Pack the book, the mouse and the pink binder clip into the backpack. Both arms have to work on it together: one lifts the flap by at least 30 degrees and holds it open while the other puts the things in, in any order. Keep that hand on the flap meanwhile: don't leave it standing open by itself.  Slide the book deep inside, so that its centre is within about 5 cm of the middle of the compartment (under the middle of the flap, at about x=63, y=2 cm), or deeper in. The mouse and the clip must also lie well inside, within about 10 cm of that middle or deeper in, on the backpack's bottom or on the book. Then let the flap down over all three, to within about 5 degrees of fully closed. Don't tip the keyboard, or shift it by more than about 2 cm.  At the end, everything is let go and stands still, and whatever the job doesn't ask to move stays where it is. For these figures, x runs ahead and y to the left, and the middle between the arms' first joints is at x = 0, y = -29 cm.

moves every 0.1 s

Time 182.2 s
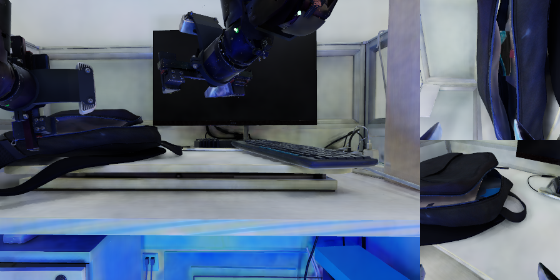C502 R490480377447526581584500555087 L430487373488511599516598491060

hold
hold
hold
hold
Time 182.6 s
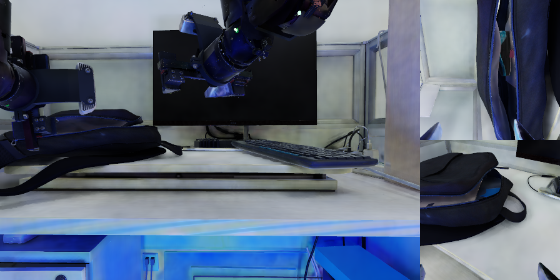C502 R490480377447526581584500555087 L430487373488511599516598491060

done
